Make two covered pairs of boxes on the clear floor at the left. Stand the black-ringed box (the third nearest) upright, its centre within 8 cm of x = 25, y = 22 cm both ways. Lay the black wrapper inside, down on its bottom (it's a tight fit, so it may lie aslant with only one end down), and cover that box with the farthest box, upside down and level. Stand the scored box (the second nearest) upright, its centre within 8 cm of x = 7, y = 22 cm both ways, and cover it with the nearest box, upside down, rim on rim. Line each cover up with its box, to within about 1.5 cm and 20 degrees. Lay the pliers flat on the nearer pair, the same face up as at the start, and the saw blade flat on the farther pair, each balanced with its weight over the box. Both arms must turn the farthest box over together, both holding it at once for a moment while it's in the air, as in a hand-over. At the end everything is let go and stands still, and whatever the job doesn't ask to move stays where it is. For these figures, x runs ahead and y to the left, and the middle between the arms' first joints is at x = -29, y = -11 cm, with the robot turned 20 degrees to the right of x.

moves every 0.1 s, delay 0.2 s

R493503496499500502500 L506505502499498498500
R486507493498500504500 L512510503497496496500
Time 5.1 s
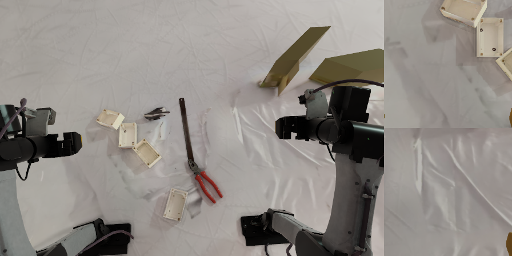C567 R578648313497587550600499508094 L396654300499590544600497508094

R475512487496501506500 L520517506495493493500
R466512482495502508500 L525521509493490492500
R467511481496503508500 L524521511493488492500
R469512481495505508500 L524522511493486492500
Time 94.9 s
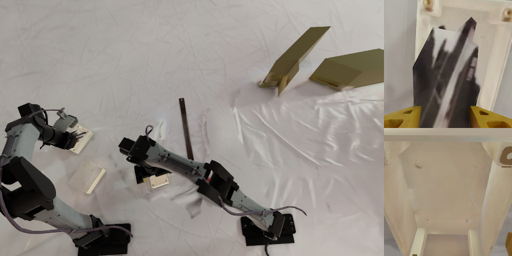C567 R463716286503598482594504534093 L365714322501599517594505467033

R503511494500499497500 L506503503
R503509495 L506501503
R503509496 L505500503
R503508497 L505500503
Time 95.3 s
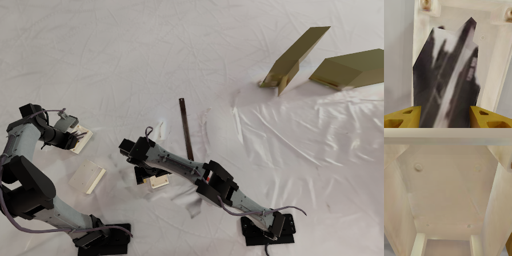C567 R463717286503598482594503534093 L365715322501599516594505467033

R503508497 L505500503
R503507497 L504500503
R502505498 L502500502
R501502499
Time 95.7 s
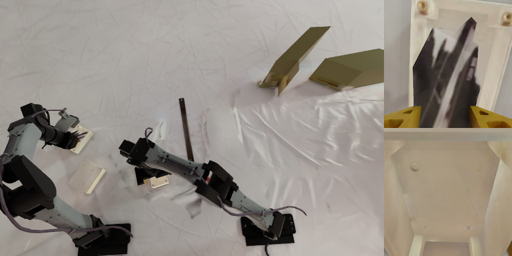C567 R464718285505598482594502534093 L366715322501599516594505467033

hold
hold
hold
R500500500499500500460 L500499501500501500525
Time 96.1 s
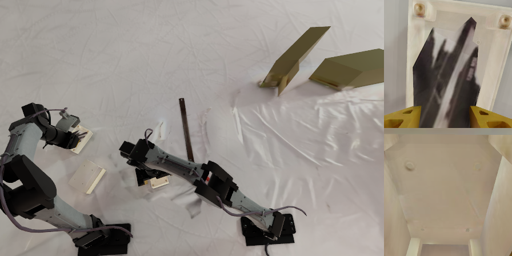C567 R464719285506598482594501534093 L366715322501599516594504467033

R500500500499500500460 L500499501500501500525
R500500500500500500475 L500499501500500500518
R499500500500500500480
R500500500499500500480 L500498501
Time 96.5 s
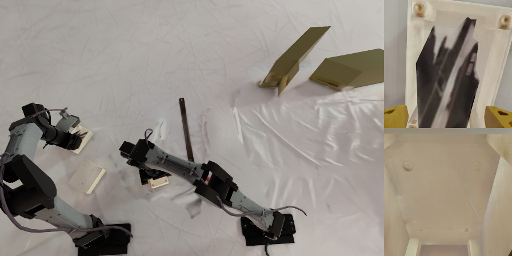C567 R464719285506598482594501534067 L366715322501599516594504467057

R499500500500500500480
R498495500500501507490 L499492501
R498490500500502513490 L499486501
R498484500499502520490 L499473502
R497479499498502524490 L500463503502501500500
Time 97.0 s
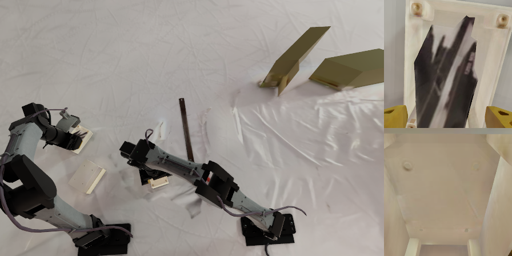C567 R464719285503598483594503534067 L367715322502599515594503467057

R498478499497501524490 L506456502504504498500
R500476498498499522490 L512452501506507495500
R500475498498498519490 L515452501507508493500
R499472500499498521490 L523452502510511489500
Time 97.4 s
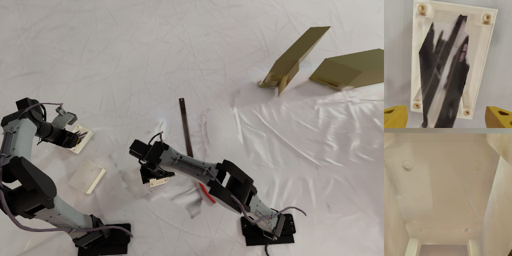C567 R463717286480597485592524532067 L368707321505599511594500467057

R498467502500497525490 L531455500512514485500
R497463503502497527490 L538460498513516482500
R498460503502496528490 L540462498515517480500
R497460504503494528490 L542462497516517479536
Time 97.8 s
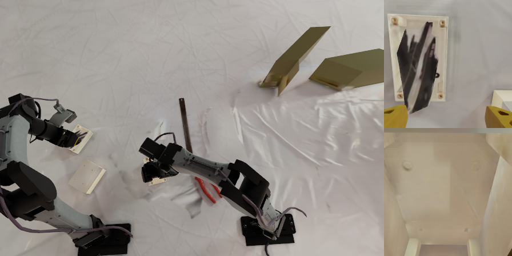C567 R462715287460591486585542532067 L375698319518598511590488458057

R498462504504493528490 L543461497517516478536
R498463505505493528490 L544461497518515478517
R498464504506492527490 L545461496518515478500
R498463505506491527490 L547462494518514477500
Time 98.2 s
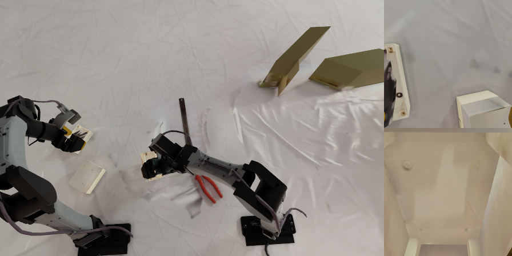C567 R459710290437577489569562536067 L388692317541590514578473444093

R498464505507491526490 L549464492518513476500
R499464505509490526490 L551466490518512475500
R499464505510490525490 L551466489518511474500
R501469501507491518490 L537472493515508481500
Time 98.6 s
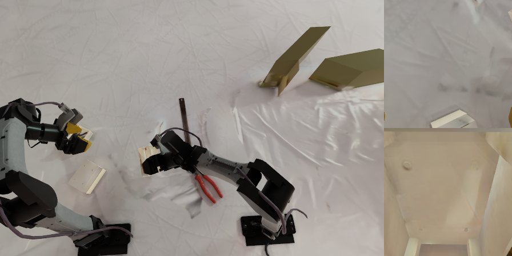C567 R456705295419558491549575544067 L401684316561577518564466431093

R502472501508491517490 L536471493515506481500
R501473503510491519490 L539470491515505479500
R502478502508492515490 L534473491513504482500
R503486502507492513490 L535471491514503481500
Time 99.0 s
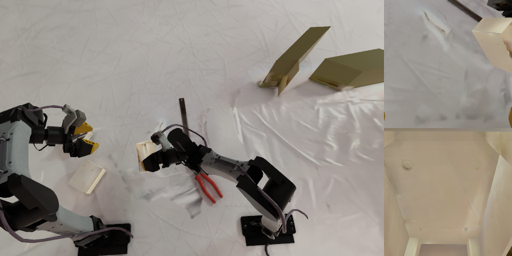C567 R454698298409540491529579554067 L412678314576563519551462423093

R502488503509491515490 L538469490515503479500
R502490503508492512490 L533473491513502482500
R503490503509492512490 L530472492513501482500
R501484505512491515490 L529473492513500482500
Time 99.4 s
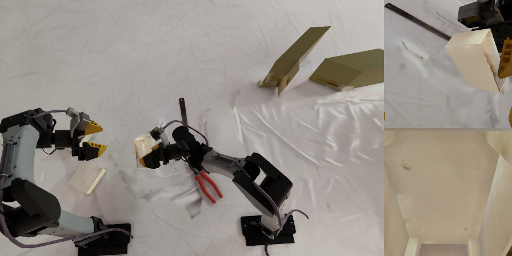C567 R452693301404525489513577562067 L423673312586547520540462417093

R501481507515490518490 L522478493511499486500
R500481509516490517490 L513481496508499490500
R498477510518489517490 L506485497506498494500
R497473511520490518490 L504489498505499495500
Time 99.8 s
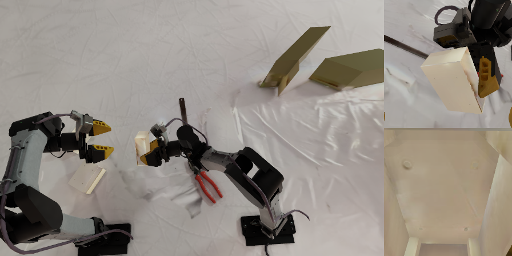C567 R451691303402511485497570571067 L431669310591535521534463414093

R499475508516492514490 L504490497504499496500
R500480506514493510490 L504491497504499497500
R500481506514494510490 L503492496504499497500
R500479507515494511490 L502494498503499498500
